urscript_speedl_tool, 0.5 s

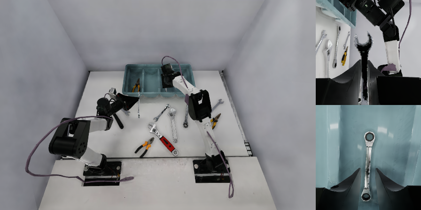R 73 811 674, -8 78 62, 99 0 13, 25. L -121 677 460, 71 7 70, 2 -100 7, 12. Camera 852, 1 85 53, 100 -1 0

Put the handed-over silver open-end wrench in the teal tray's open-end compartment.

speedl(in_tool([0.070, 0.001, -0.108, 0.05, 0.13, 0.08]), a=5) # right
rq_move(176) # right
speedl(in_tool([0.000, -0.001, 0.000, 0.00, 0.00, -0.01]), a=5) # left
rq_move(255) # left
